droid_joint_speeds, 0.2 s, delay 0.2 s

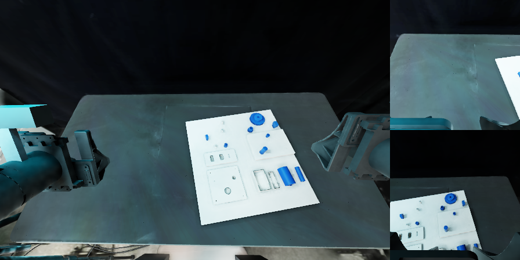R joints 0 74 76 -39 1 1, 358 -254 260, 80 -2 -60, -3 -100 0, 53. L joints 1 72 72 -41 -1 0, 338 258 232, 74 2 -67, 2 -100 -1, 74. Camera 232 14 552, 51 3 -86, 1 -100 -2

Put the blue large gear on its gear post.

[0.01, 0.49, 0.30, 0.11, -0.03, -0.08, 0.32, 0.00, 0.00, 0.00, 0.00, 0.00, 0.00, 0.00]
